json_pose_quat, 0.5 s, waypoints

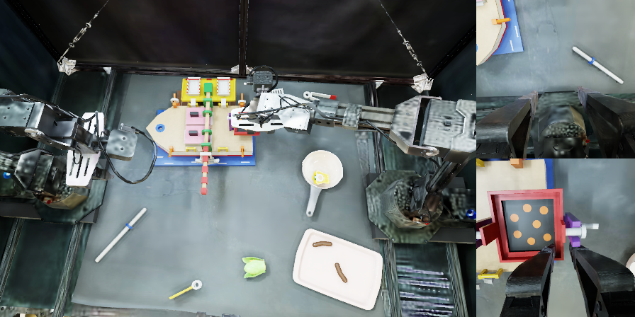R 176 -58 117, 26 2 -97, 6 -100 0, 15. L 9 276 236, 0 -17 -99, -100 0 0, 45. Camera -208 -18 899, 35 2 -94, 6 -100 0
{"right": {"position": [0.176, -0.058, 0.117], "rotation": [0.004, -0.991, -0.030, -0.132], "gripper": 0.015}, "left": {"position": [0.009, 0.276, 0.236], "rotation": [0.058, 0.704, -0.705, 0.060], "gripper": 0.045}}

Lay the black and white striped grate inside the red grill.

{"right": {"position": [0.169, -0.060, 0.149], "rotation": [0.001, -0.991, -0.034, -0.129], "gripper": 0.017}, "left": {"rotation": [0.056, 0.706, -0.704, 0.058]}}
